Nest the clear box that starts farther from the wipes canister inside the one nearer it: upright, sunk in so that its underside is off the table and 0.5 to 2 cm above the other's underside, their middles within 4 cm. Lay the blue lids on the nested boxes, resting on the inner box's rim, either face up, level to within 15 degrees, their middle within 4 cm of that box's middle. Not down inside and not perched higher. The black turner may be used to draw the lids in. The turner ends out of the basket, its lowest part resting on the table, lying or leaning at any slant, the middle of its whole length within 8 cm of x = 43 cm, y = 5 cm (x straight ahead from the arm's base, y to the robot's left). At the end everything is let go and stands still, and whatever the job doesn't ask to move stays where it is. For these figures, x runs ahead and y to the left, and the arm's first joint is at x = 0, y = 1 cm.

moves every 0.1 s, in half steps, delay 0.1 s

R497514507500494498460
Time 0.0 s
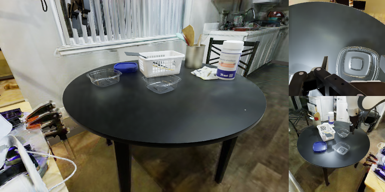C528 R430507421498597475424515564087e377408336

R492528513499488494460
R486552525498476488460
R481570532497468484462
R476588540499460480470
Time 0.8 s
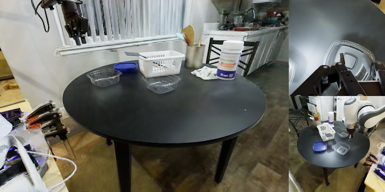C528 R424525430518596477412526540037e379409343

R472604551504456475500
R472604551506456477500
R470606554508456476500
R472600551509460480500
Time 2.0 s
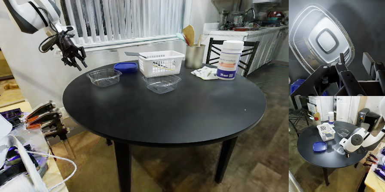C528 R415557444546589498411546500037e389416362

R506496511
R504498510
R503498506
R501500504
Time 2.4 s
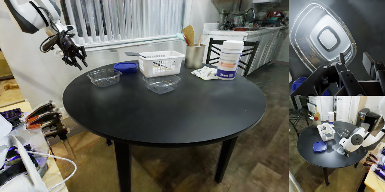C528 R416557445547589499411547501037e389416362

hold
hold
hold
R507514507
R513528514500502500500
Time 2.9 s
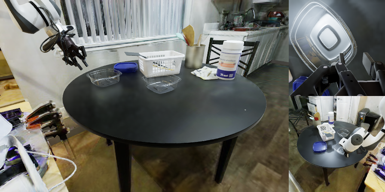C528 R416557445547588500412547501037e389416362

R520542513
R524554510
R523552506
R519544505
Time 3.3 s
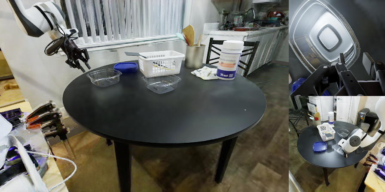C528 R419562446547588500412547501037e392419366

R511528504
R503512506
R499502504500502500463
R499498504500500500463
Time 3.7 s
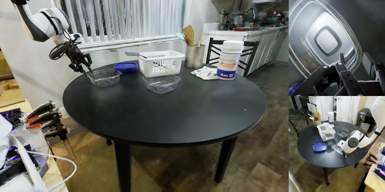C528 R421567447547588499412547502037e395421370

R498496502500500500464
R500498500500500500474
R500498500500500500483
R500498498500500500488
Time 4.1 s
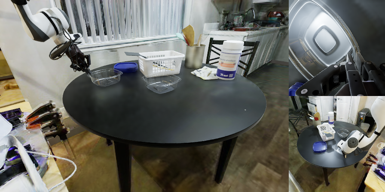C528 R421567447547588499412547502012e395421370

R500498498500500500489
R500498498500500500489
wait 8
R500478498
R499460496
R505424493
R510396486
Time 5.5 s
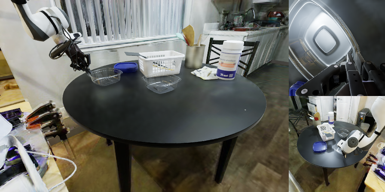C528 R421566448547588500412547502011e395421370

R538376473496500499490
R562368461
R589378451495502497490
R604392444496504499490
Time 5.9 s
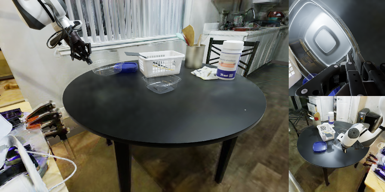C528 R426549448546589500411546504011e390415359

R618420440494504499490
R628446440494504501490
R630478442494502501490
R631502448496502503490
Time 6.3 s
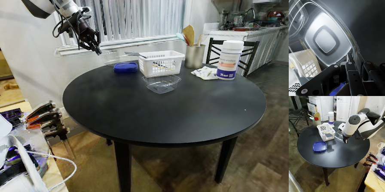C528 R444537441548588498413548506011e387411350

R630522454
R633532459498500502490
R636542465
R639546472498500502490
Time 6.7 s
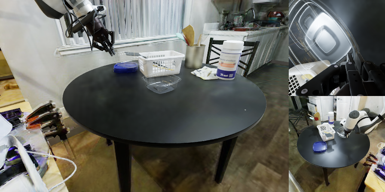C528 R463538433548588496413548508011e392412350

R642546476
R645546480498500502490
R635544483
R625542485
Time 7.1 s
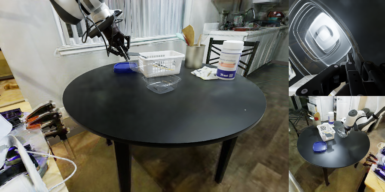C528 R482543426547588495413547511011e401415353

R602536493
R583530496498496500490
R553520503
R534514508
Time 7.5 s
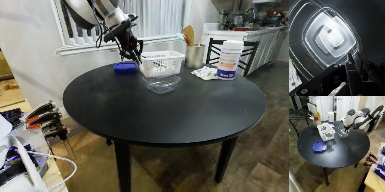C528 R496547423546588494412547512011e409419355

R520508509
R515506508
R513506506
R513506506
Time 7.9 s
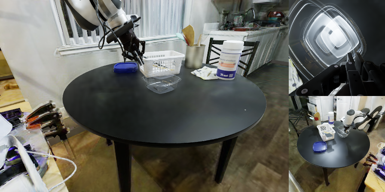C528 R498548424547588494412547512011e411420356

R513506504
R511506502
R508504501
R504502499
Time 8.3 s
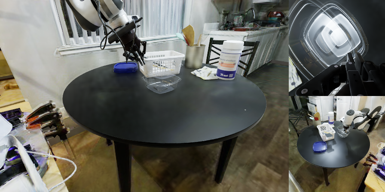C528 R499548424547588494412547509011e412420357

hold
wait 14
R501510506500504500490
R504520513500508500490
R505540517500510500490
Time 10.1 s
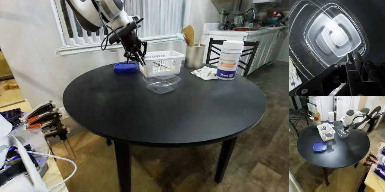C528 R500549424547588494412547509011e413421357

R507558519500512500490
R507568517500510500490
R511572514500508500490
R512560512500506500490
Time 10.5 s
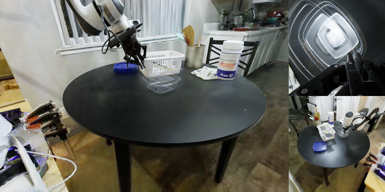C528 R499553425546589494412546512011e414423359

R512550512
R510534512
R508522513
R508514511502504498521
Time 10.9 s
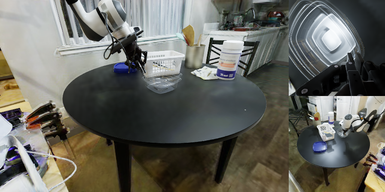C528 R500560425545589492412546513011e418426362

R506510511502504498521
R504508510500502498521
R501506506500502500513
R490486504500502500505
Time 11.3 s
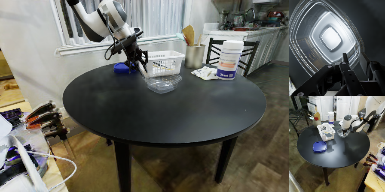C528 R500560427546588493413547514027e418427363

R482466501
R460440517498500500500
R438416531
R414410555496498501500
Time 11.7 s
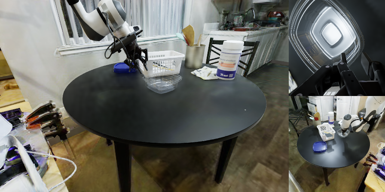C528 R499558430547588494413547514032e416426363

R399414572494494503500
R392428583492492503506
R395442589492492503506
R402454594492492503500
